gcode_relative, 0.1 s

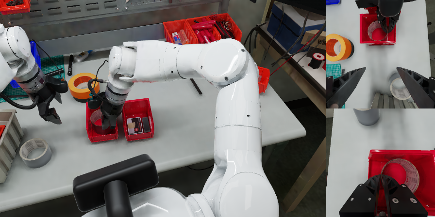R 500 -28 47, 7 36 -93, 98 -20 0, 3. L 541 96 129, 9 -20 -98, -97 20 -13, 73. Camera -161 17 828, 62 -26 -74, -38 -93 0

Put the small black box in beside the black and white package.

T1 G91 G1 X0.2 Y-0.4 Z0.0 A-0.3 B0.1 C-0.1 S42.2
T2 G91 G1 X0.0 Y0.0 Z0.0 A0.0 B0.0 C0.0 S72.5
